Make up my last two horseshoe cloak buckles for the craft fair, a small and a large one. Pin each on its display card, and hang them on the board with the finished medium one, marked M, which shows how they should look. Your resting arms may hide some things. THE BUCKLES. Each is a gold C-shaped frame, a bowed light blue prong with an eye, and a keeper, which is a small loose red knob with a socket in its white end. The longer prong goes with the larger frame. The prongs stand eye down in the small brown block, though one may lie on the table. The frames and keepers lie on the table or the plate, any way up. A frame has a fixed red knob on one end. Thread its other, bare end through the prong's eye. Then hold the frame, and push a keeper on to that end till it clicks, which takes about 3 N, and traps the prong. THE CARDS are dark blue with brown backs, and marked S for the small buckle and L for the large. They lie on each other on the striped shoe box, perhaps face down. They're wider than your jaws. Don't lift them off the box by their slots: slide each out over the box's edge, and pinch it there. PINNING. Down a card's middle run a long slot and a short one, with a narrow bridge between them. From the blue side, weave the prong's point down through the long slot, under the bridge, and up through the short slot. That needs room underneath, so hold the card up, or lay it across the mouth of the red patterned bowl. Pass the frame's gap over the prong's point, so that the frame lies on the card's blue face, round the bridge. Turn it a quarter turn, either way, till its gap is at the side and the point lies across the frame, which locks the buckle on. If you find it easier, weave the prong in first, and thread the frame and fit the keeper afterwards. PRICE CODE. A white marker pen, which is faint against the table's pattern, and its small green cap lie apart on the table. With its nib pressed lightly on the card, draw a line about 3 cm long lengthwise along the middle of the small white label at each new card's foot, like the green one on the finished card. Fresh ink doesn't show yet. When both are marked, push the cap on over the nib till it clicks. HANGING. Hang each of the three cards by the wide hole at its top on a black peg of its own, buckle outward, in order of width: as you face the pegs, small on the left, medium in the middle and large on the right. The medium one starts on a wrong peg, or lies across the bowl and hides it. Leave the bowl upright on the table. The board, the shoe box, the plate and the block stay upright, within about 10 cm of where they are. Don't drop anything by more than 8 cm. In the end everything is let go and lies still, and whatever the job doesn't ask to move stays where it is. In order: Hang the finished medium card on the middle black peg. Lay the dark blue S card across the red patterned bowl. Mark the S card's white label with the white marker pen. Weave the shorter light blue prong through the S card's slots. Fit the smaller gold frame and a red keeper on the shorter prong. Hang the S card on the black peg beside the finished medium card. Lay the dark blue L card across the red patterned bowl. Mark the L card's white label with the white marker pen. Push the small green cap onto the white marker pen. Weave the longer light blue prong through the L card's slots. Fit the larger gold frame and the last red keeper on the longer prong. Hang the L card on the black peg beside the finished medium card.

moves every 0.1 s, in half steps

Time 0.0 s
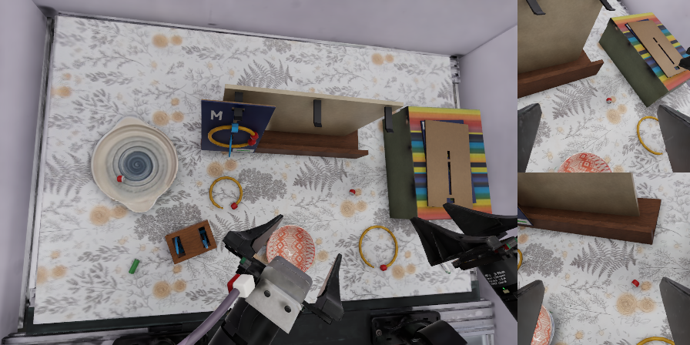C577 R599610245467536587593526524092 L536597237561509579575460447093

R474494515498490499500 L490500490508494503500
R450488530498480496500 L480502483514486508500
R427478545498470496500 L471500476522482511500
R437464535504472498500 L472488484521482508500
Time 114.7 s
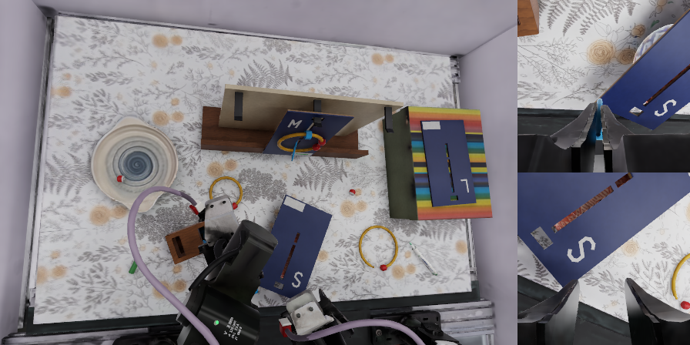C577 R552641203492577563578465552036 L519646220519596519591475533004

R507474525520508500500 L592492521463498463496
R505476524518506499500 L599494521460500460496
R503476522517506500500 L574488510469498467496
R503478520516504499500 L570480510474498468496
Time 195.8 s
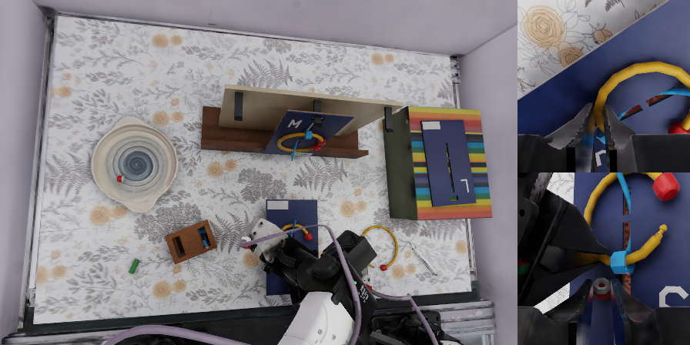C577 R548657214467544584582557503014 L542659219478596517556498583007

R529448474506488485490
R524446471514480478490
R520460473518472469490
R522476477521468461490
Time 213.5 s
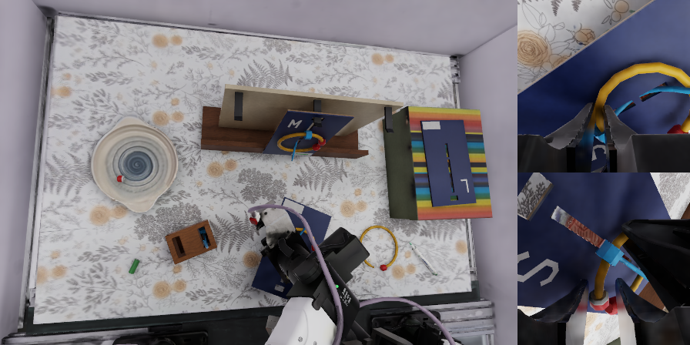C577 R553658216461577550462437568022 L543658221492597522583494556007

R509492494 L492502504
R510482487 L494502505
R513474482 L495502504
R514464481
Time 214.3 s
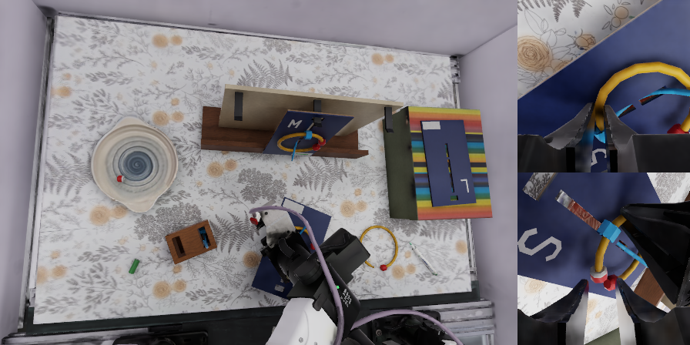C577 R555652212462578549462438569022 L542658221491597524583494556013

R512486497 L496506495497500500509
R510490497 L498506496
R507488498 L498506496
R506488499 L496506495
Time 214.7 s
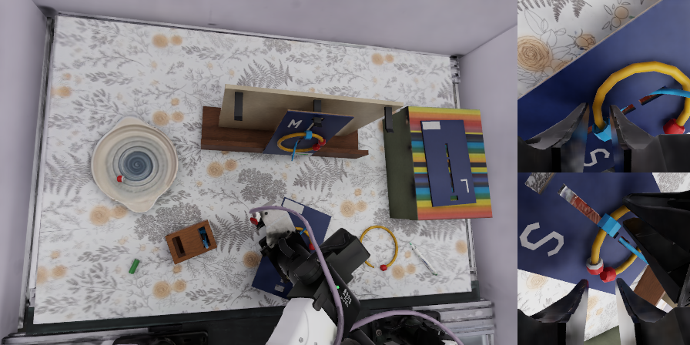C577 R556652212463579549462439569022 L542658221491597524583494556017

R504488498 L496496495
R503490500 L496486495
R503496500 L498478493
L499472494
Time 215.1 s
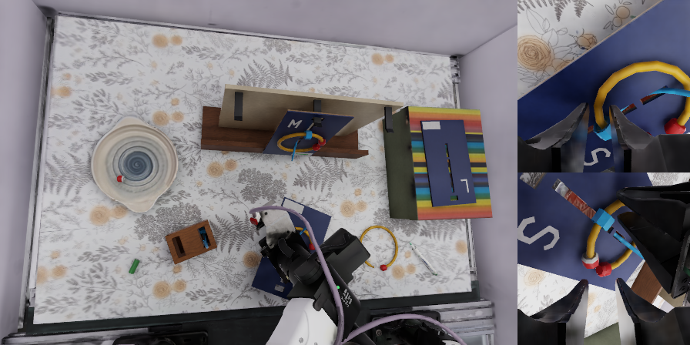C577 R556650212462578551463437568022 L542658221491597524583494556017

L501468496
L499468494
L498470493
L497472490
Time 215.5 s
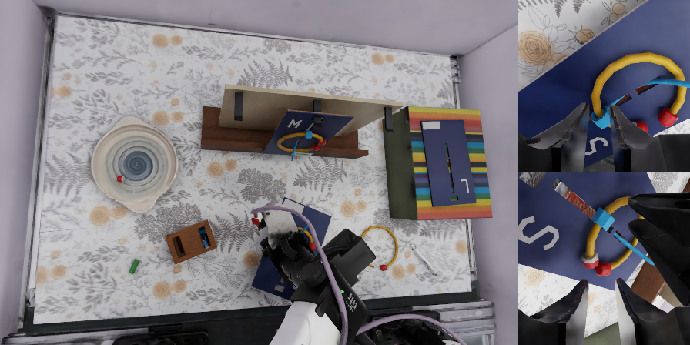C577 R556650212462578551463437568022 L542654221491597524583494556017

L499476492
L498482493
L499486494
L499488494
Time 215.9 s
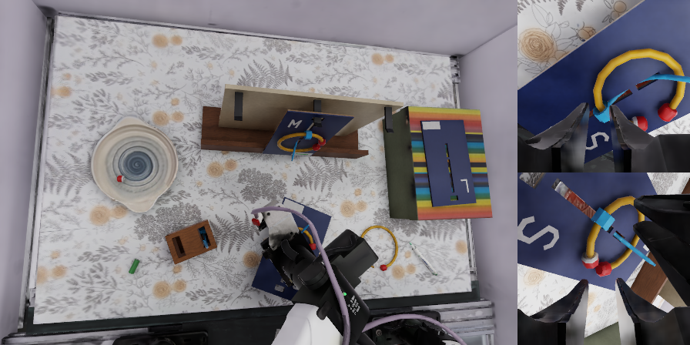C577 R556650212462578551463437568022 L542653221491597524583494556017

L501488496
L501490496
L501492496
L501494496
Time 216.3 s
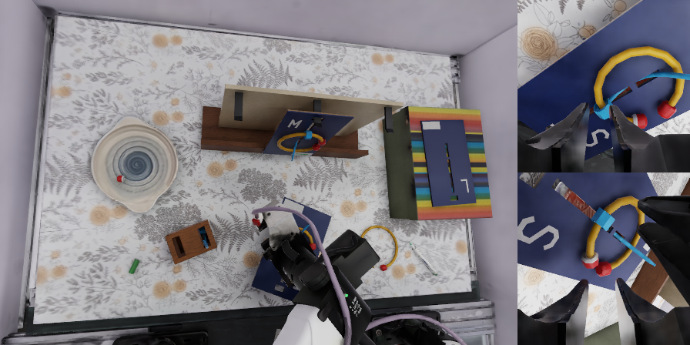C577 R556650212462578551463437568022 L542652221491597524583494556017

L501496496
L502498497
hold
hold
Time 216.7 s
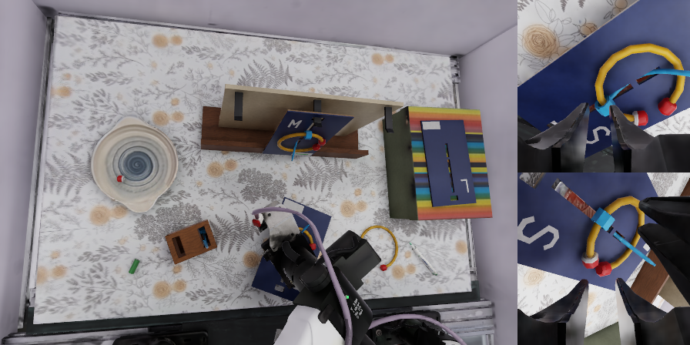C577 R556650212462578551463437568022 L542651221491597524583494556017

hold
hold
R493492475500510510500 L503496502507512508500
R487480450499520522500 L508490503514526515500
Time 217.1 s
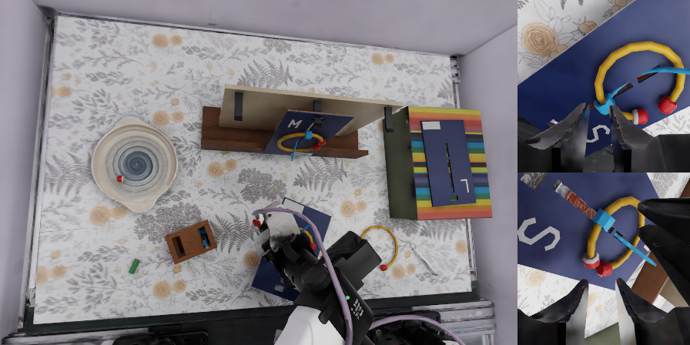C577 R555650210462577551464437569022 L542651220491597524584494554017

R482470430499530532500 L510484507521538523500
R485460426500540537500 L506484512524544528500
R492454434501546543500 L499490519525544533500
R491448438501550546500 L496496522527544537500
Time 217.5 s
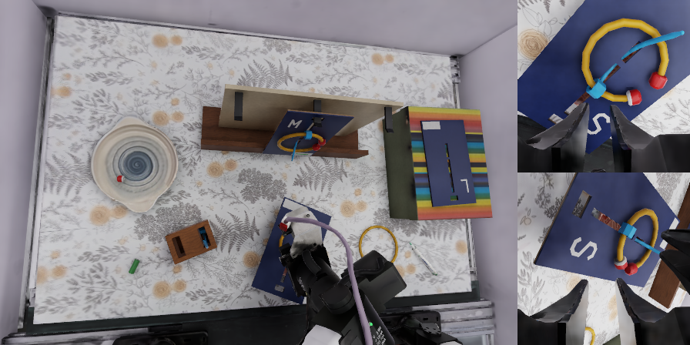C577 R552648197457572555481434573022 L546646219491593536593495536017

R493448442501550548500 L499500524526546542500
R494448444500550550500 L503504527525546543500
R498454446500550550500 L507508528525546543505
R499460447501550548500 L507508530527544545505
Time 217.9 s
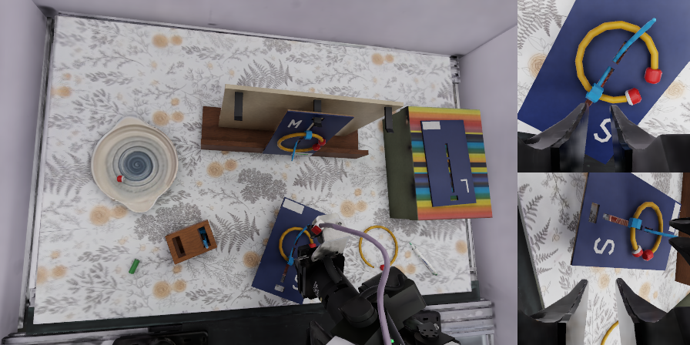C577 R551642185453563562510434575022 L549645220488587548599506515020

R501466448504548548500 L513506530527544545506
R503470452504546548500 L519504531528544543500
R507472458506544549500 L526506532528544543500
R506470462507542550500 L527506530528544546500
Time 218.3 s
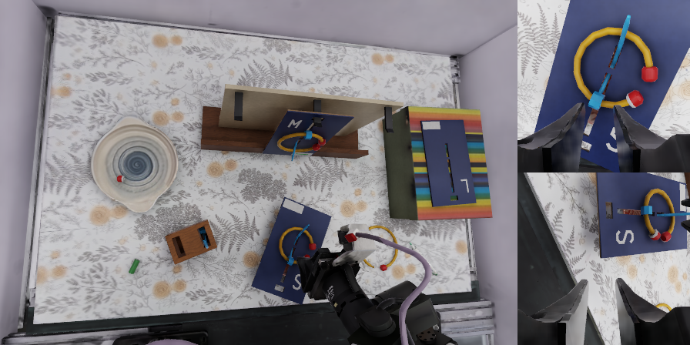C577 R550640175452554569536440572022 L552644221485580558598521495023

R504470468511540553500 L536508532529542544500
R504470471512536554500 L541510533529542544500
R505472479514534555500 L542512531529540544506
R505470484514530555500 L545512531529540544506
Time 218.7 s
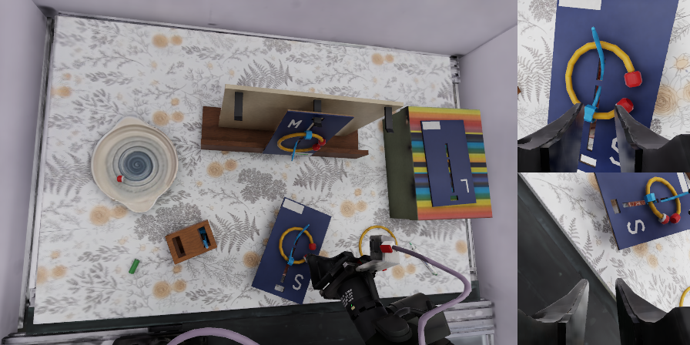C577 R550639167452542577559450563022 L558645222486571569589539478027

R503470492516528556500 L548514526531540545506
R501470498516526556500 L551516525531538545500
R501472506516518542500 L551520523531538545500
R500472510514510528500 L553522522533536547500
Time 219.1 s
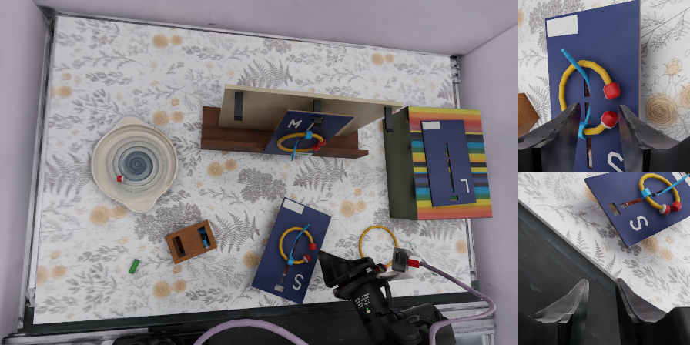C577 R551639165455530584576464554022 L565648222488562578575557466031

R499470512512504517500 L549524521533534547500
R498470509511500508500 L552524521534532548500
R495474506512498504500 L546528522533530549500
R496476505512498501500 L542528521535528551500
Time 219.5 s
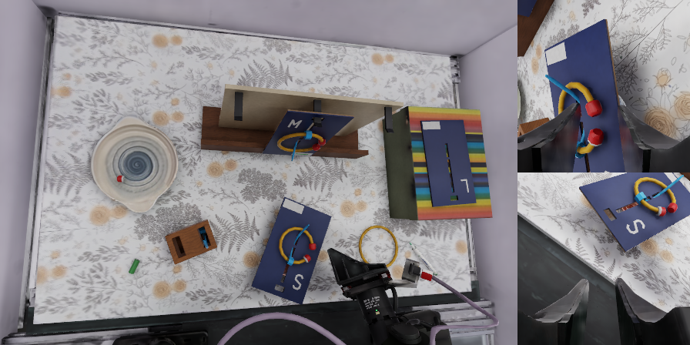C577 R551638166455527585579468552022 L572651222491553584558572462031

R495480504510498500500 L535530523534524552500
R498488503508498499500 L531530523534522552500
R500498503505498496500 L523530527534518552500
L513526527530514550500
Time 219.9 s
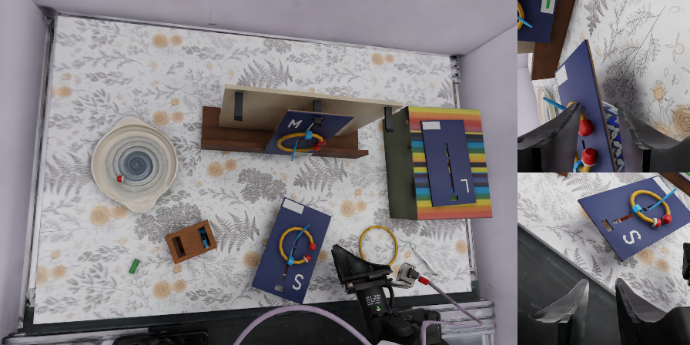C577 R550635166454522586579467551022 L576657223491541591532588464031

R503504500 L508520526526510542500
R503506500 L502516524524506535500
R503506500 L501512523522504531500
R503506500 L495512524521502528500
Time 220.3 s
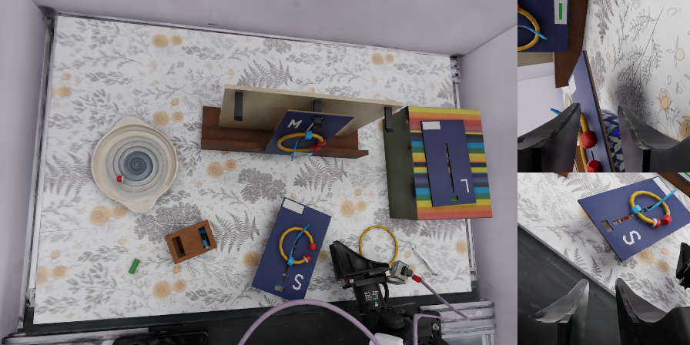C577 R550635166454522586579466551022 L577659225490534594517593468031

R502506501 L493516522520500530500
R502506501 L492518524519500529500
R500506500 L493518520518500523500
R502504501 L492512517514498518500
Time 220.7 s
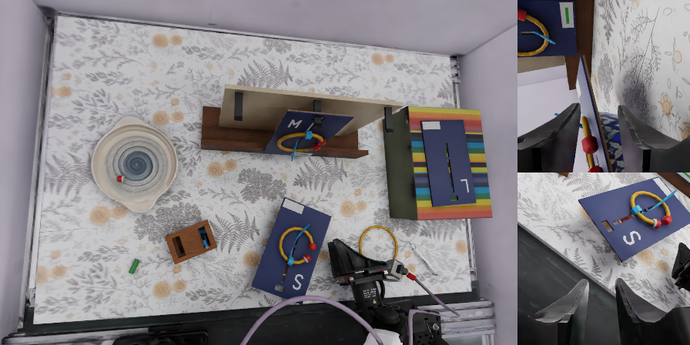C577 R550635166454522586579466551022 L577660226489529595508595471031

R503504500 L491508516513498512500
R504504501 L489510514512498511500
R502504501 L492512514512498511500
R502502501 L489512514512496511500
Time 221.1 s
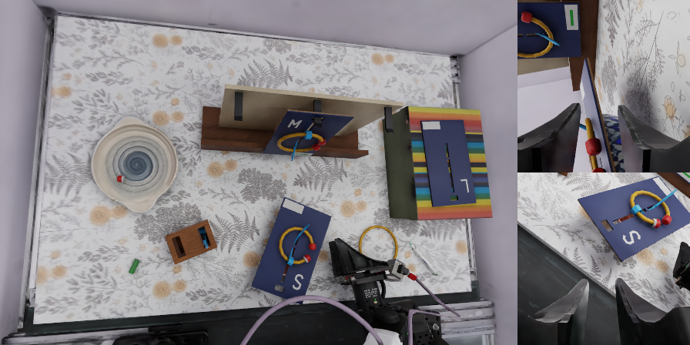C577 R550635166454522586579466551022 L578660226489528595507596473031

R502502501 L488514513510496510500
L490512510507496508500
R500500500 L494502505
R500500500 L500494500
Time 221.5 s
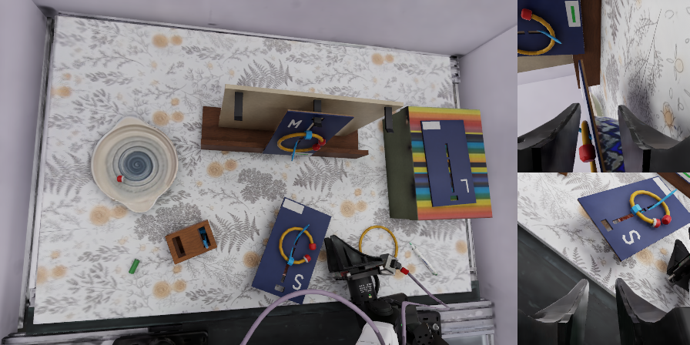C577 R550636166454522586579465551022 L576662228486523596503597477031

L501494498
L502496497
L502498497
L502498497
hold
L502498497
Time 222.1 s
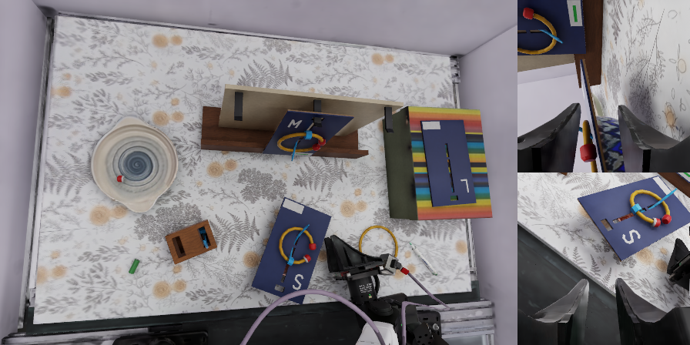C577 R550636166454522586579465551022 L576662228486523596503597478031

L504498498
L504498498
L504498498
hold
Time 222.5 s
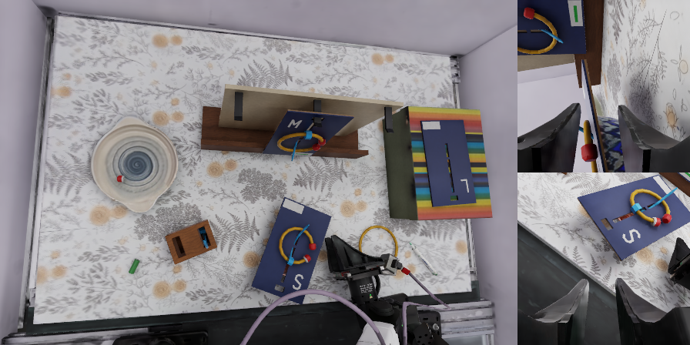C577 R550636166454523586579465551022 L576662228486523596504597478031

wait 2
L490500507
L479502515
L479502515
L476492519
L483480522500500493500
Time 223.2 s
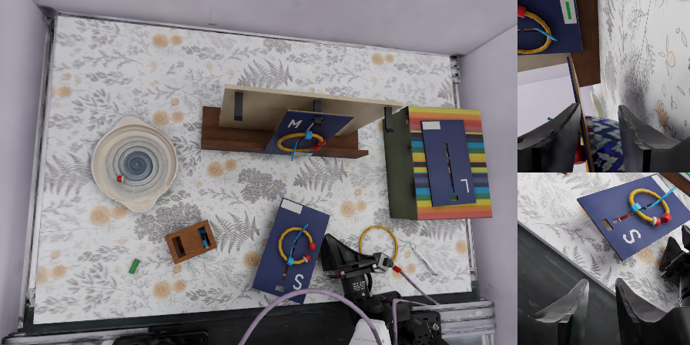C577 R550636166454523586579465551022 L573665229486522596500597477031

L481478523499500492500
L486480519500500493500
L490482517499500494500
L488486516
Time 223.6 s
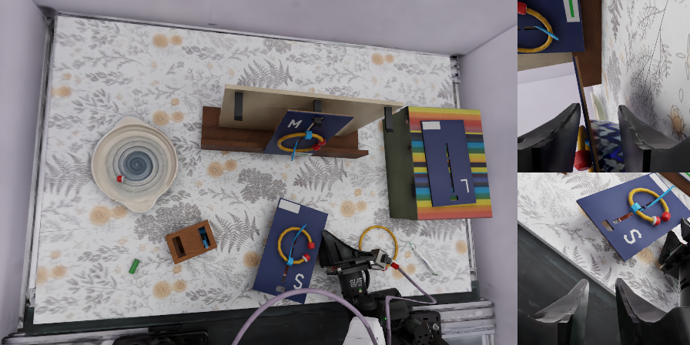C577 R550636166454523586579465551022 L571664231486522596501598478031

L485486516
L481484519
L485484516498500493500
L490484513498502493500
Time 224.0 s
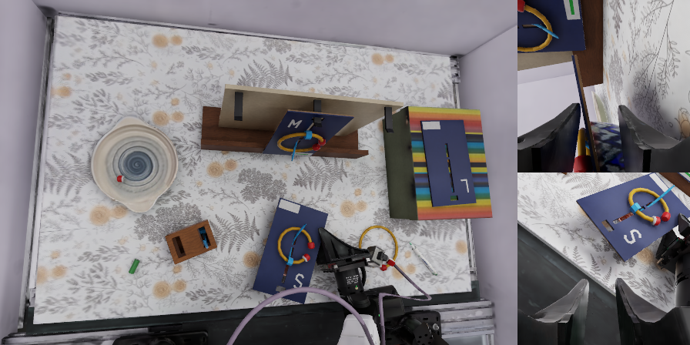C577 R550636166454523586579465551022 L569664233485522596501598478031

L496486509498502493500
L498488506498502493500
L498488506496502495500
L496488505
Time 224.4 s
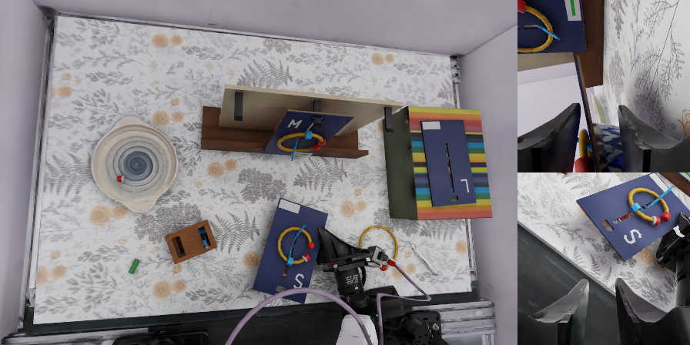C577 R550636166454523586579465551022 L569663233486522597501598478031

L496488505
L499492504
hold
L497506500
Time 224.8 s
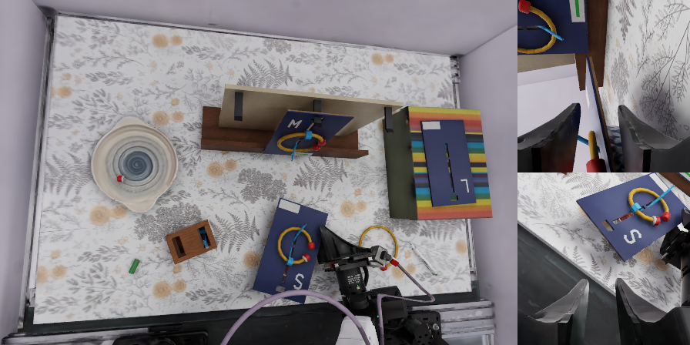C577 R550636166454523586579465551022 L569661234487523596504597477031

L498506499
L498504499
hold
L500496500502498501478
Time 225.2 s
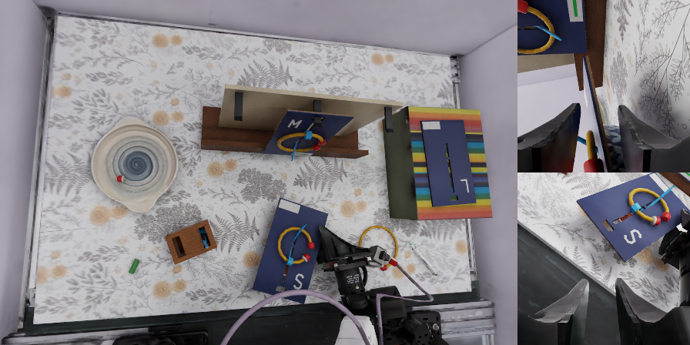C577 R550636166454523586579466551022 L568662234487524596503597477028

L499492502502498501478
L499492502502498501475
L502492501501498498490
L502492501501498498495
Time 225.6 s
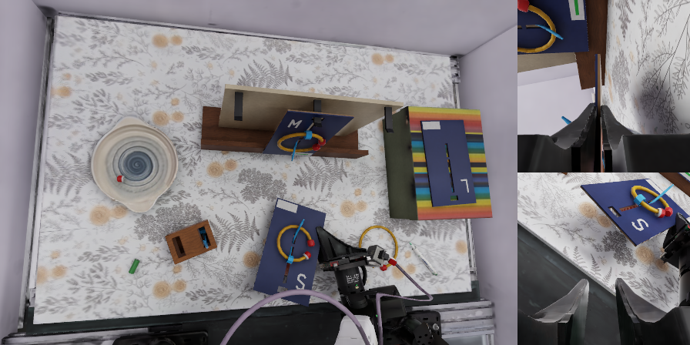C577 R550636166454523586579466551022 L568661234486523596502597477004

L503494500
L504494501
L504494501
L504494501
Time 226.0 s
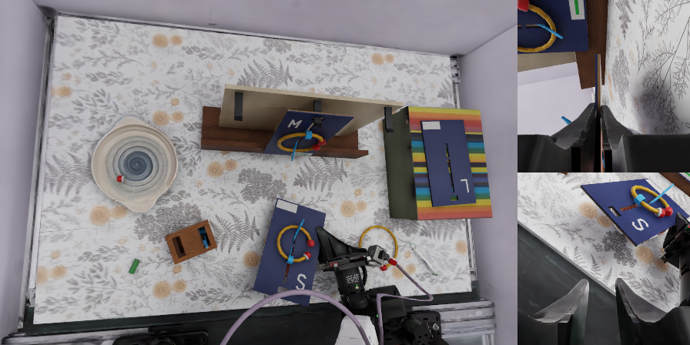C577 R550636166454523586579466551022 L568661234486523596502597477004

L504496501
L503496500
hold
hold
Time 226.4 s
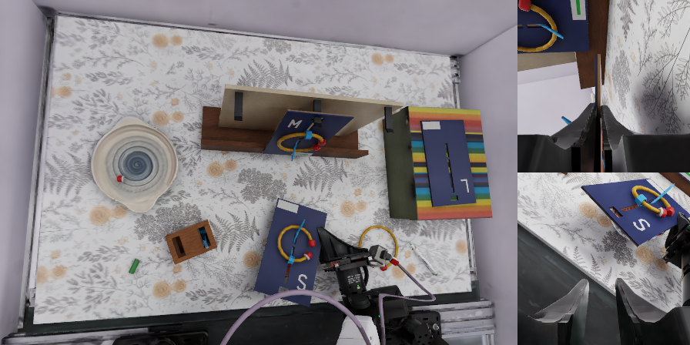C577 R550636166454523586579466551022 L568661234486523596503597477004

hold
L498470503
L495440504
L495440504
L477430521497492488496
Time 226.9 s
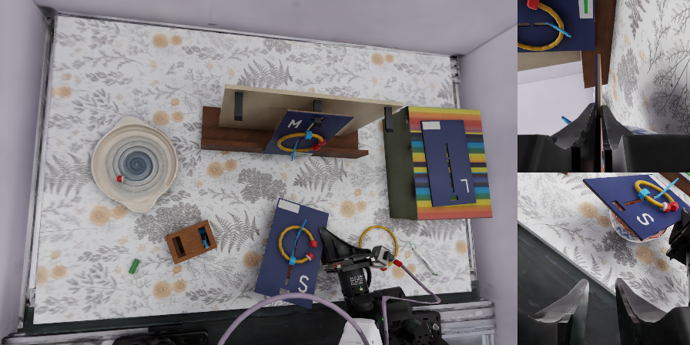C577 R550636166454523586579466551022 L568656234487524596505597476004

L460432537492484477496
L439440549488476469496
L425446554486472465496
L424454546486472462496
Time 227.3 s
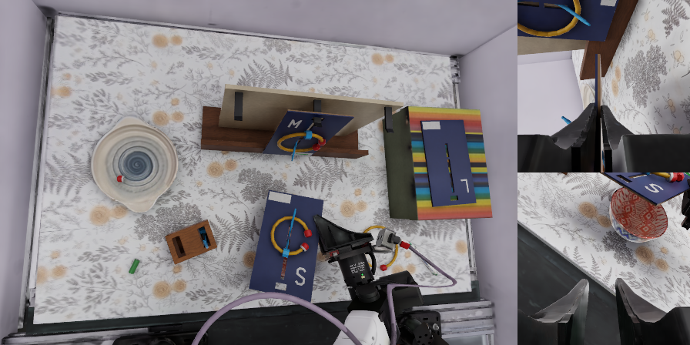C577 R550636166454523586579466551022 L560647243479531593524593474004

L427462538487472460496
L432470532487472460496
L434472528487472460496
L435474524488470459496
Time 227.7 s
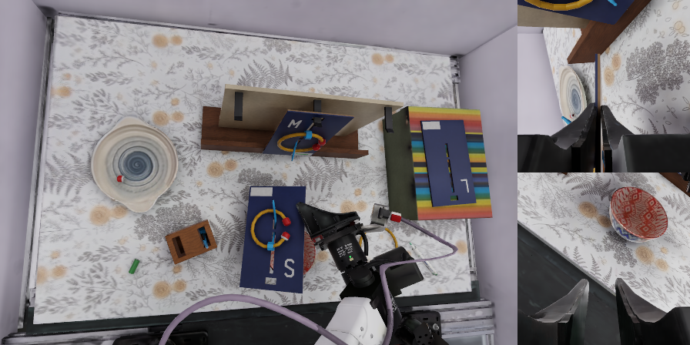C577 R550636166454523586579466551022 L549643249472542586546585474004

L436476520487470458496
L438478516488470459496
L439480512488470459496
L441482509488468459496
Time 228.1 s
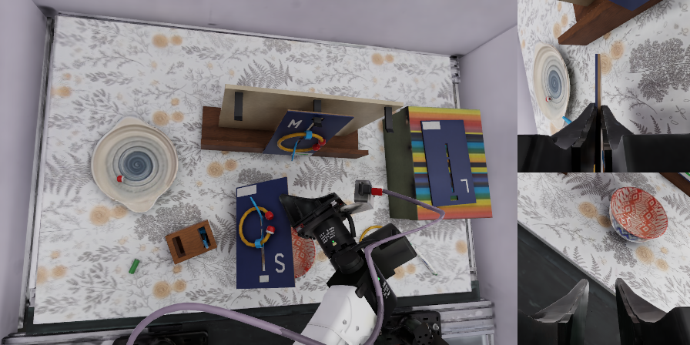C577 R550636166454523586579466551022 L538639253467552579567572480004

L444484506488468459496
L448486504489468457496
L450490500489468457496
L454492498488466459496
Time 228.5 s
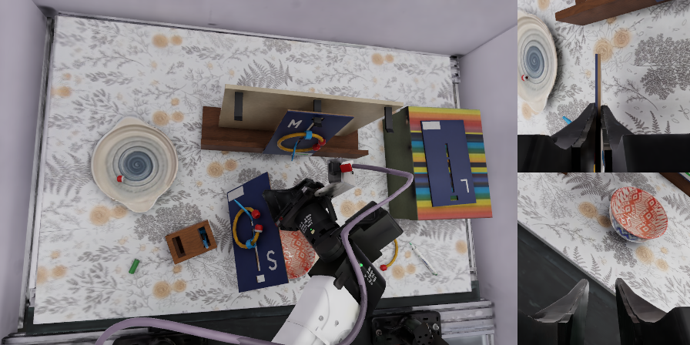C577 R550636166454523586579466551022 L530638255465561571581558489004

L458494496488466459496
L464496495488466459496
L463498493488466459496
L467498491488464459496
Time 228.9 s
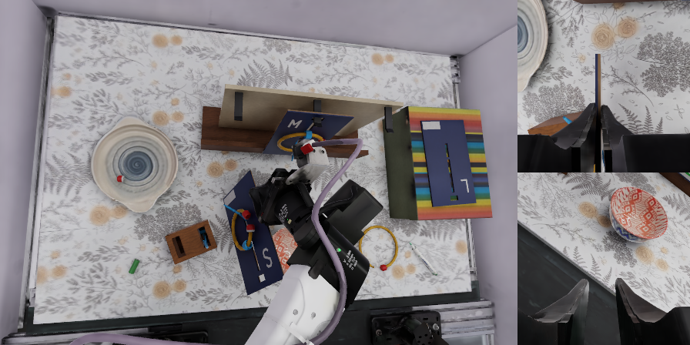C577 R550636166454523586579466551022 L522637256465572560592539505004

L472498491490466460496
L484498491493474470496
L488502489492478474496
L493500490492480474496
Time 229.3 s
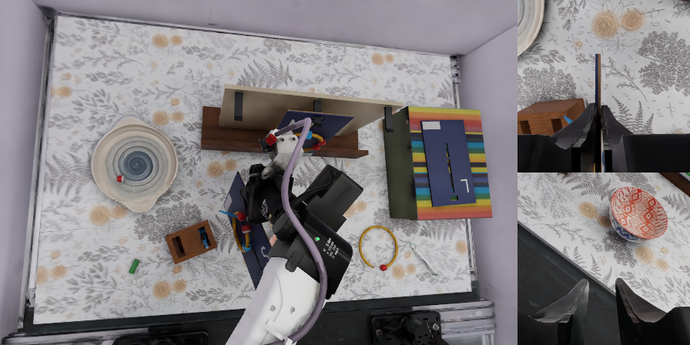C577 R550636166454523586579466551022 L517637255467579552595527519004

L492500491492478474496
L492498494495484479496
L494496495495484479496
L495498494494482478496
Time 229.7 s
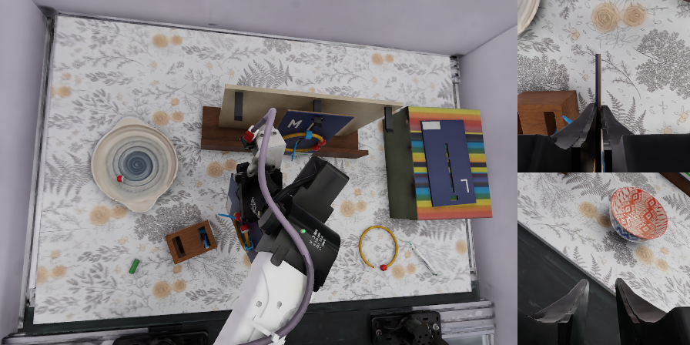C577 R550636166454523586579466551021 L515638255470583546594519528004

L492500494492478474496
L494498495493482480496
L502498494495490486496
L509498494497498490496
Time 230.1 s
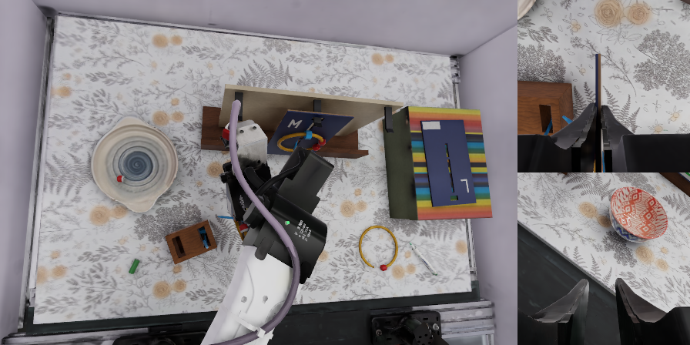C577 R550636166454523586579466551021 L513638255472587541592513537004

L509498494499502494496
L509500494
L508498496
L508498496
